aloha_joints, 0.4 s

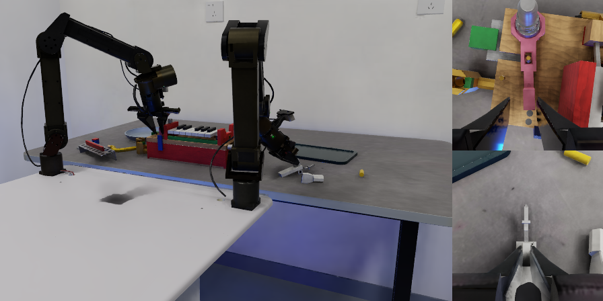R joints 15 73 26 -12 37 48, 277 -344 38, 51 -50 -71, -70 -71 0, 7. L joints -44 91 66 -51 -18 -50, 273 113 95, 36 7 -93, 14 -99 -2, 25. Camera -817 -631 371, 88 40 -26, 41 -91 -1
[-0.766, 1.593, 1.153, -0.882, -0.320, -0.867, 0.30, 0.255, 1.281, 0.461, -0.217, 0.652, 0.841, 0.08]

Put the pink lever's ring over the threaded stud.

[-0.773, 1.575, 1.170, -0.911, -0.321, -0.871, 0.31, 0.255, 1.281, 0.461, -0.217, 0.652, 0.841, 0.00]
